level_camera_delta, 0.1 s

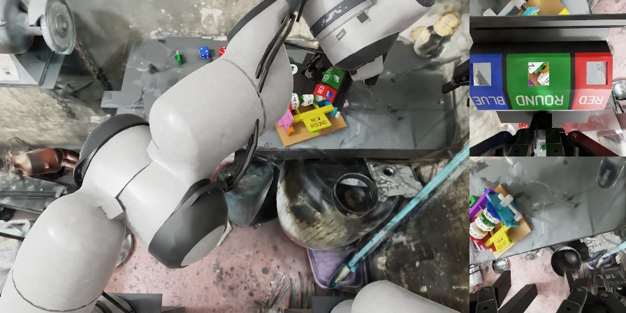R 496 613 409, -29 94 15, 90 33 -28, 66. L 187 674 522, -27 93 27, -41 14 -90, 11. Camera 922, 1 92 39, 100 -1 0

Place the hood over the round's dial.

R499501499500500500501 L491504497498502502489
